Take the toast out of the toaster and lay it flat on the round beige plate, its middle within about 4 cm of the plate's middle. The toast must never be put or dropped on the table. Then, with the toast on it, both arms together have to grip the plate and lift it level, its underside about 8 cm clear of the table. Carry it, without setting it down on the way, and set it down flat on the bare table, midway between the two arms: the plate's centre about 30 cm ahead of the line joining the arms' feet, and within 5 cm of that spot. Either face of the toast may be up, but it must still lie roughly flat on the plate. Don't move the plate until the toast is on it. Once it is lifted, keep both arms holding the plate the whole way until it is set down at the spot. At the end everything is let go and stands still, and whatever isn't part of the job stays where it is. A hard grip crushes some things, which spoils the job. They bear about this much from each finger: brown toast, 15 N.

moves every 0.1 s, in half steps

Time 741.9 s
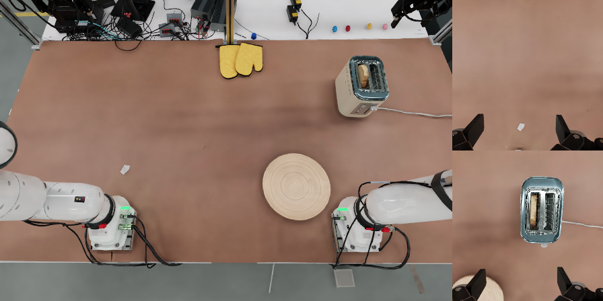C570 R644641408503600494600497499089e637591295 L385629405500600501600500501089e374589289

R502516504500500500470
R506534508502500500470
R510560514502502500472
R514580518502502502490
R516576514
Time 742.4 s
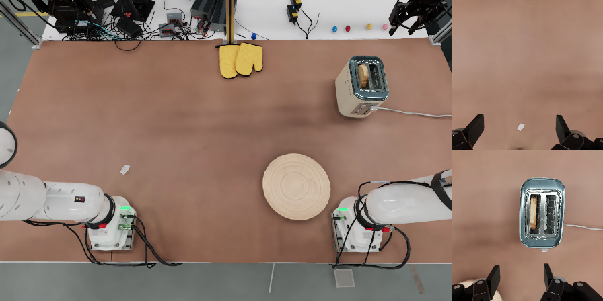C570 R645649410503600494600497498059e637591295 L385629405500600501600500501089e374589289

R518582516502502502500
R516582518504502502500
R516588520504502504500
R512564512
R512566512
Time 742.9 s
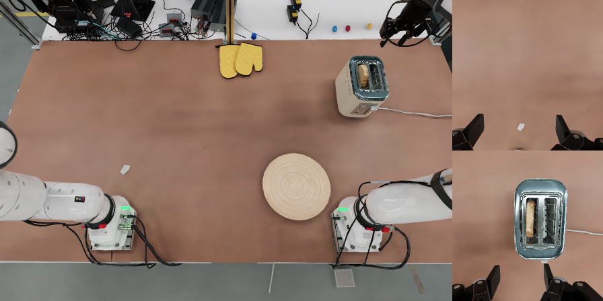C570 R648664413504600495600496497059e637591297 L385629405500600501600500501089e374589289

R512570516504502504500
R512582520504502506500
R510564516504502506500
R510568516504502506500
R512572520504500504500
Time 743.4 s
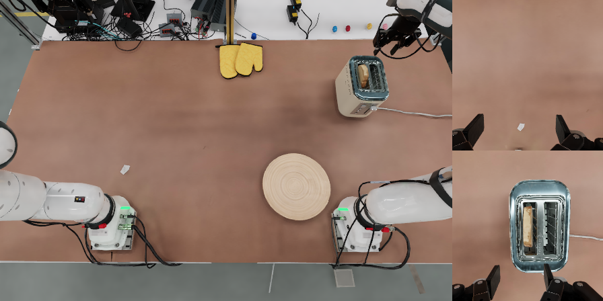C570 R651678416503600497600497495059e637592299 L385629405500600501600500501089e374589289

R512580522504500504500
R510564516
R510562516
R508554516502500506500
R508550516504500506500
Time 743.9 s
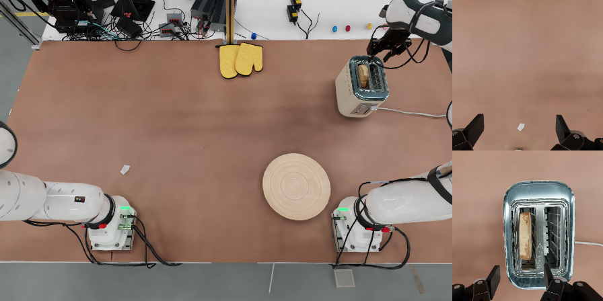C570 R652690418503600498600497493059e637594303 L385629405500600501600500501089e374589289

R508546514504498506500
R508538512504498506500
R506530510
R504524508
R504520508
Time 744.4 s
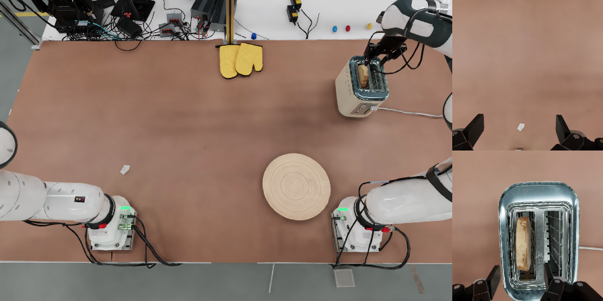C570 R654697420502600499600498493059e638595306 L385629405500600501600500501089e374589289

R504520508
R504520508
R504520510
R504516508
R502510506
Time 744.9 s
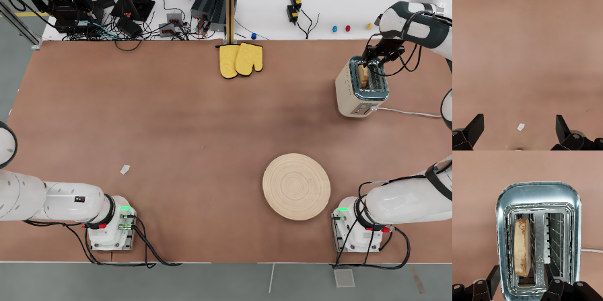C570 R654700420502600499600498493059e638595308 L385629405500600501600500501089e374589289

R502504506
R502502504
R500500504
R500500504
R502500504
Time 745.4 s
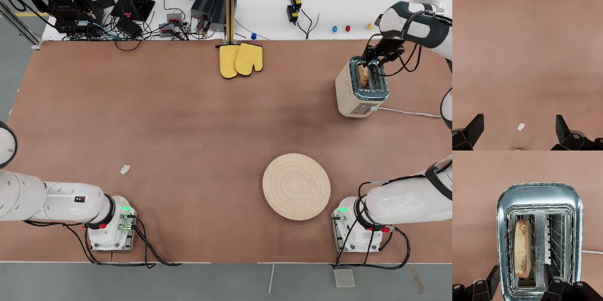C570 R654701421500600499600499494059e638596308 L385629405500600501600500501089e374589289

hold
hold
hold
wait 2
R500514500
R502526500
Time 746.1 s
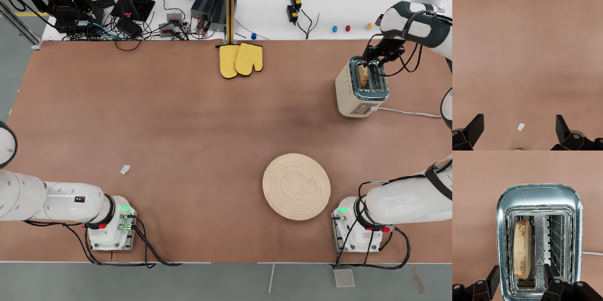C570 R655701421500600500600500494059e638596308 L385629405500600501600500501089e374589289

R502542498
R504548498
R504540498
R504534498
R502526498
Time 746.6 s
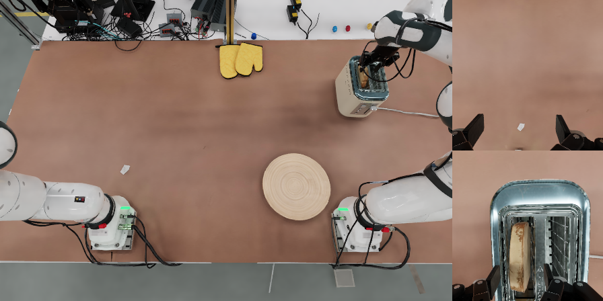C570 R655709421500600499600500494059e638597311 L385629405500600501600500501089e374589289

R500522498
R500516498
R500516498
R500516498
R500518498
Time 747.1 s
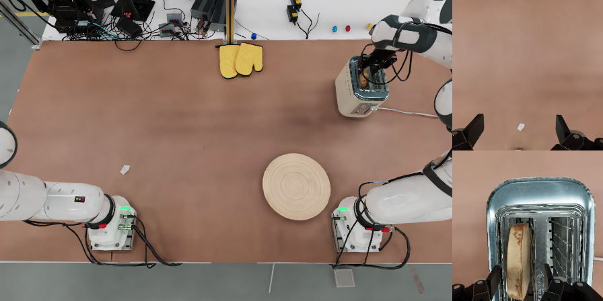C570 R655713421500600499600500494059e638598312 L385629405500600501600500501089e374589289

R500518498
R500514498
R500508498
R500504498
hold
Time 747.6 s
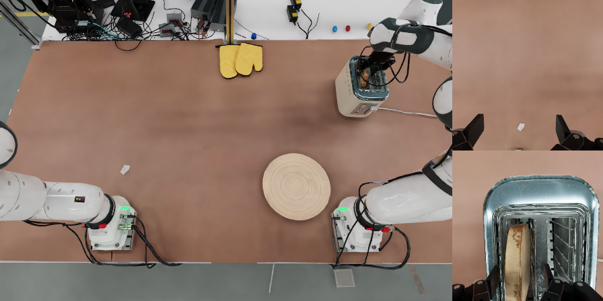C570 R655715421500600499600500494059e638598313 L385630405500600501600500501089e374589289

hold
R500498498500500500460
R498498498500500500460
R498498498500500500460
R498498498500500500476
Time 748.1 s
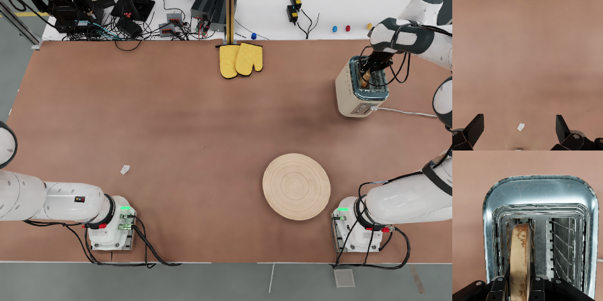C570 R655715421500600499600500494021e638598313 L385630405500600501600500501089e374589289

R498498498500500500492
hold
hold
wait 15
R500484496
R500470496
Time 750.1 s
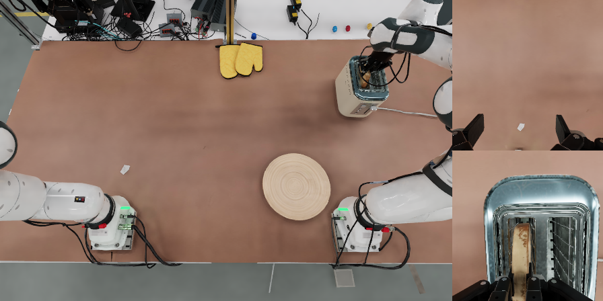C570 R655715421500600499600500494016e638598313 L385630405500600501600500501089e374589289

R500446494
R500430492
R502414496
R504404504
R506398512
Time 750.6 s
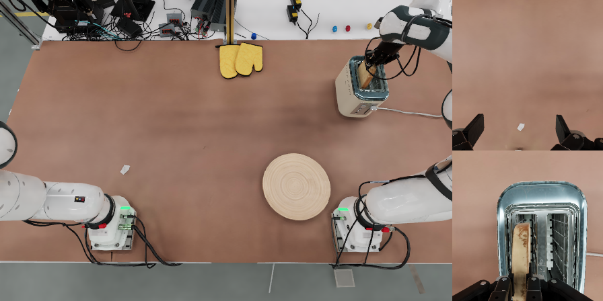C570 R654701420498600501600502494016e638595307 L385630405500600501600500501089e374589289

R510396518
R512394518496500494500
R512394518496502494500
R512410514496502494500
R512424512496502494500
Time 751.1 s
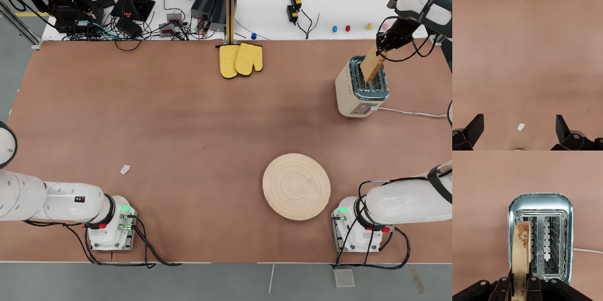C570 R653682422497600502600503495016e638594304 L385630405500600501600500501089e374589289

R514456508496504494500
R514478508494504494500
R514494506494504494500
R512500506494504494500
R512500508496504494500
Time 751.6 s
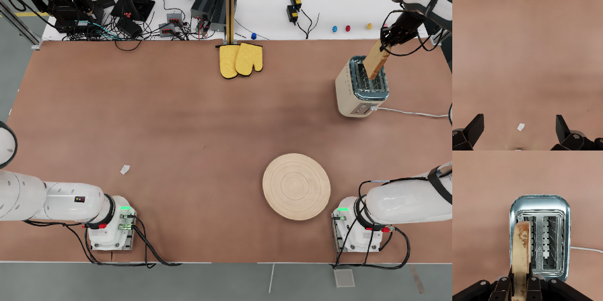C570 R654678422497600501600503495016e638593303 L385630405500600501600500501089e374589289

R512500508496504494500
R510500510496502494500
R506502510
R504506512
R500508512
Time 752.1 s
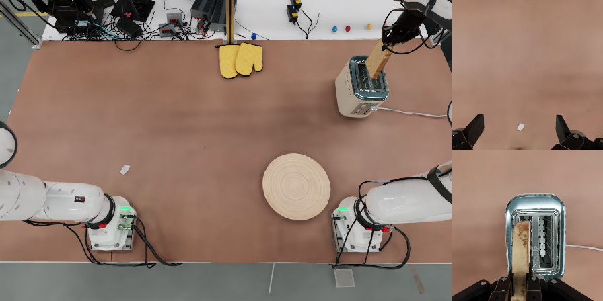C570 R655677423500600500600500494016e638594304 L385630405500600501600500501089e374589289

R500506508
R498504504
hold
R500496496
R500496496
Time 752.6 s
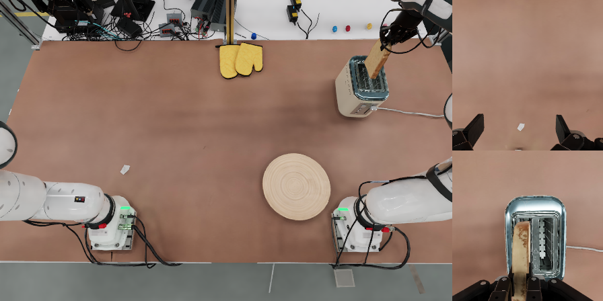C570 R655678424500600499600500494016e638595306 L385630405500600501600500501089e374589289

R500496494
R500496494
R498498494
R498498494
R498498494
R498498494
R488498478500498504500
R478498464498496508500
R464498438498492514500
R449498420496488520500
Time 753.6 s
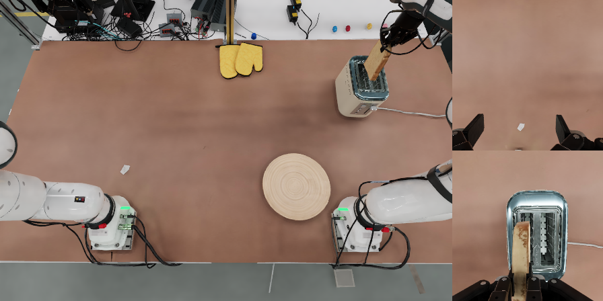C570 R654678421500600498600500495016e638594304 L385630405500600501600500501089e374589289

R443500416498488522500
R437500410498486526500
R435502408498484526500
R431504404498484528500
R444504424500486524500
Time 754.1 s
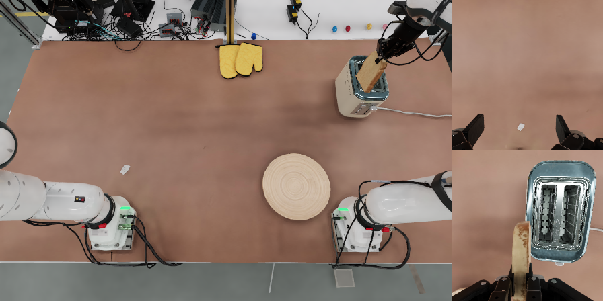C570 R645678405488599493599512501016e638590293 L385630405500600501600500501089e374589289

R444510424500486524500
R441514422500486524500
R435520416500486526500
R446516432502488522500
R446518428502488522500
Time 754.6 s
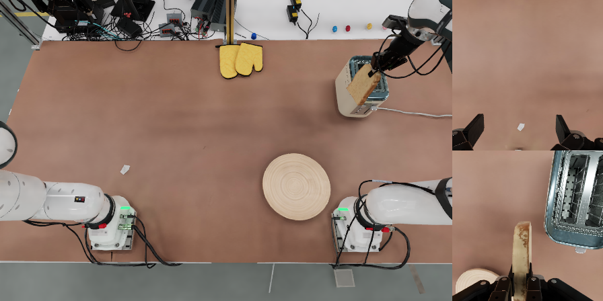C570 R637681393478597488597523507016e639588284 L385630405500600501600500501089e374589289

R444520426502488524500
R437524420502486526500
R448520434502488522500
R448522434502490522500
R446524432502490522500
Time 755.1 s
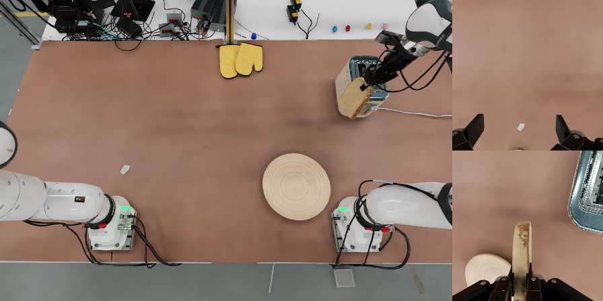C570 R629685380470594483594533512016e639588277 L385630405500600501600500501089e374589289

R442530424502488524500
R452524438504490522500
R450526438504490522500
R450528436506492524500
R444534432506492524500
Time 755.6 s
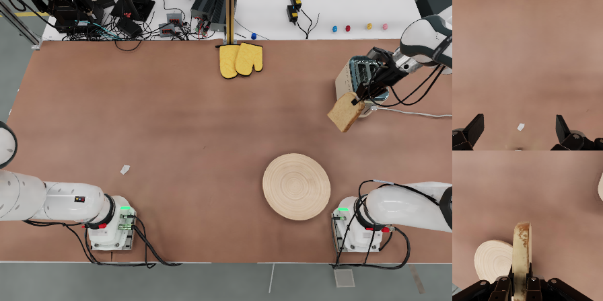C570 R621691368461589477589542516016e640588271 L385630405500600501600500501089e374589289

R456528446506494520500
R454530444506494520500
R452530442506494522500
R446534436506492526500
R456528450508494522500
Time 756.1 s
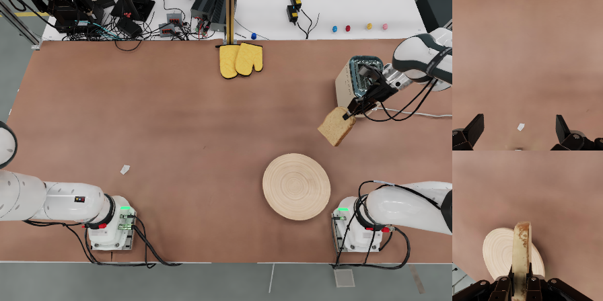C570 R614698356454584472583552520016e641588267 L385630405500600501600500501089e374589289

R456530448508494522500
R454530444508496522500
R448534436506494524500
R456526450508496520500
R456528448508496520500
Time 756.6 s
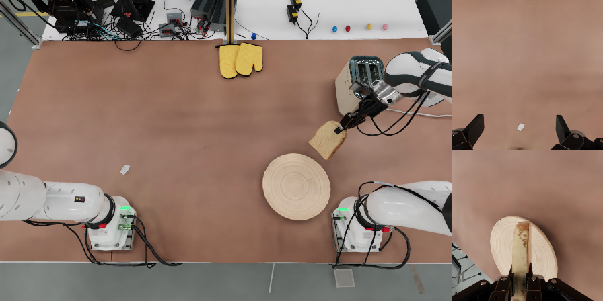C570 R607705344448579467576560523016e642588265 L385630405500600501600500501089e374589289

R452530446508496520500
R448534438506496522500
R458528452508498520500
R458530450506498520500
R454530448506498522500
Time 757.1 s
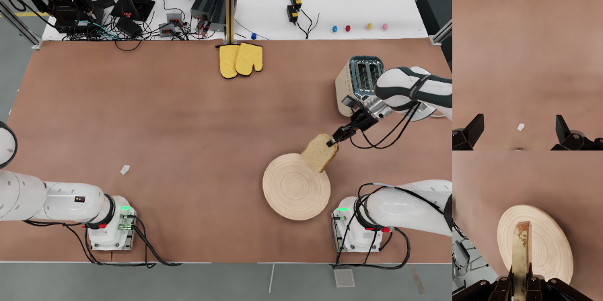C570 R600711334443573462570567525016e642588264 L385630405500600501600500501089e374589289

R450534440506496522500
R458530454508498518500
R458532452506498518500
R456534448506498520500
R452540442504498522500
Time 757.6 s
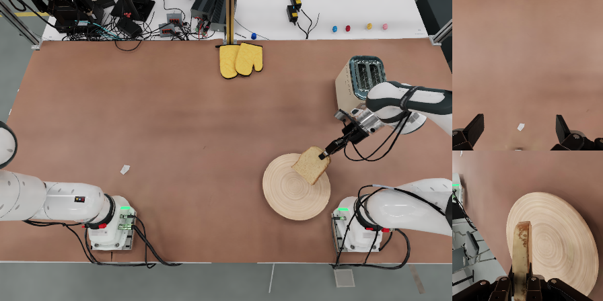C570 R592716321437565457560575528016e643588265 L385630405500600501600500501089e374589289

R462538454504500518500
R466540456504498516500
R468540462502498514500
R470542466502498514500
R474542470502500512500
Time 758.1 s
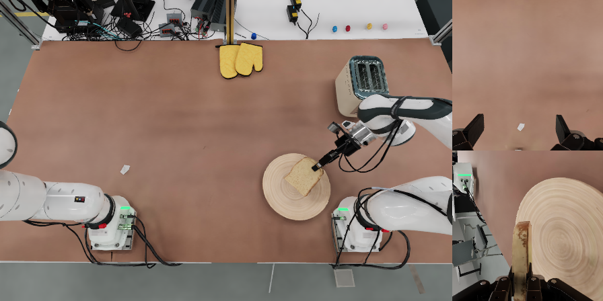C570 R585720311434559454551581530016e643588267 L385630405500600501600500501089e374589289

R480540478502500510500
R484536484502502508500
R486532490502502506500
R488530492502502504500
R490528492502502504500
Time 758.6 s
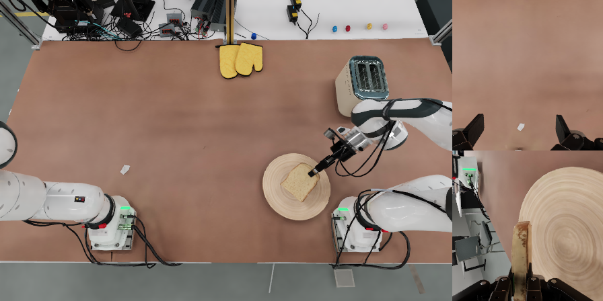C570 R582723306432556452547583530016e641588272 L385630405500600501600500501089e374589289

R490528492504504504500
R490528492504504504500
R492526494504504504500
R494524498
R498522502
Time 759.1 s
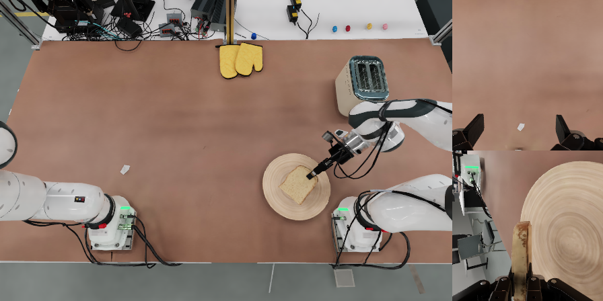C570 R581725304432554451545584529016e641588275 L385630405500600501600500501089e374589289

R498522504504504500500
R498520506504504500500
R498520506504504500500
R500518504
R502514500
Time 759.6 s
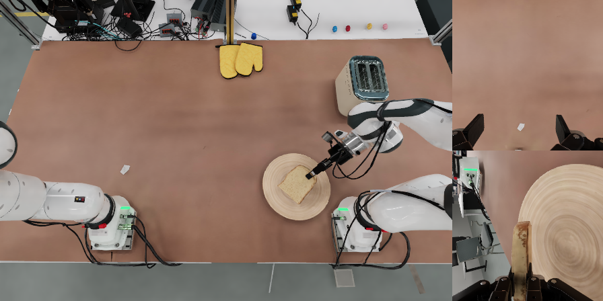C570 R580727305431554453545584530016e640588276 L385630405500600501600500501089e374589289

R500508500
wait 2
R500496504
R500494504
R500494504
R500494504
R500494504
R500496504
R500496504
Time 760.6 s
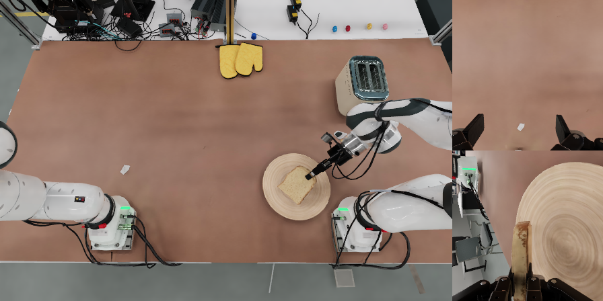C570 R580728305431555453546584530016e639588278 L385630405500600501600500501089e374589289

R500496502
R500496502
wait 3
R500496498
R500496498
R496512496
R490530492
R492548494
R496566492
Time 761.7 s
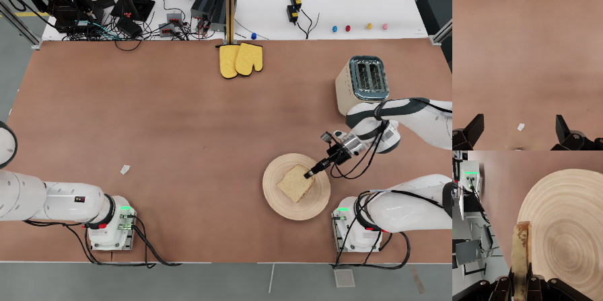C570 R579728306429554455545584531016e638588279 L385630405500600501600500501089e374589289

R508580492498498496519
R516586496498496494519
R514576500500496490517
R510566502502496488500
R506556500504496486518
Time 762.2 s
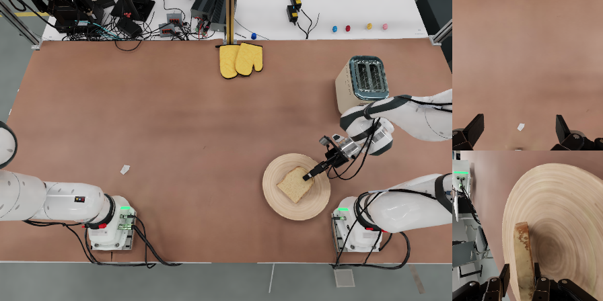C570 R581737306430557456547582531035e633589290 L385630405500600501600500501089e374589289

R502548498506496484518
R512538502506496486516
R522530508504496488500
R532522512502498492500
R538514516500498494500
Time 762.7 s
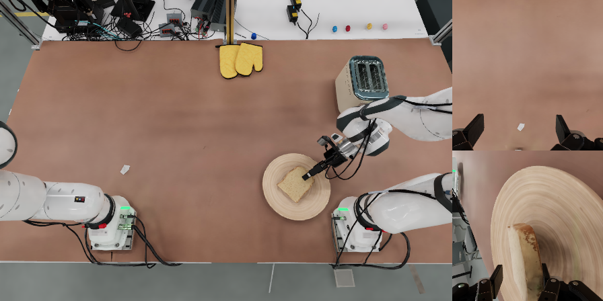C570 R582741308434562458551578535053e632590291 L385630405500600501600500501089e374589289

R542510516
R534510512
R528506508
R526504504496496498500
R526502504494496498500
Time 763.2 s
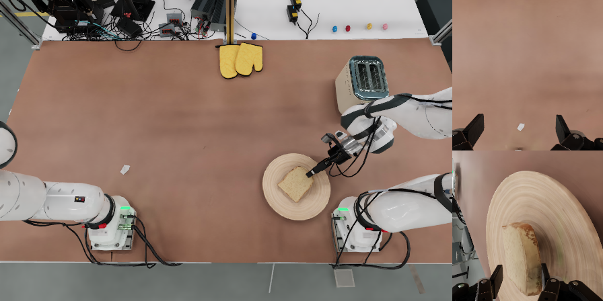C570 R586741311435563459552577536053e633590291 L385630405500600501600500501089e374589289

R524500504494498498500
R524498504494498498500
R522500502494498496500
R518500500494498496500
R514500498494500498500
